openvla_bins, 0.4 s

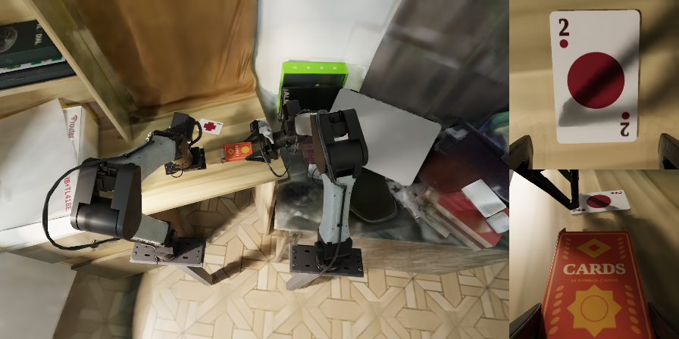R -20 -65 934, -91 27 30, -10 -87 49, 62. L -216 -13 924, -4 20 98, 99 -15 7, 77. Camera 848, 1 -46 -89

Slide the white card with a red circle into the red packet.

128 128 128 128 128 128 104 128 132 136 127 127 128 187
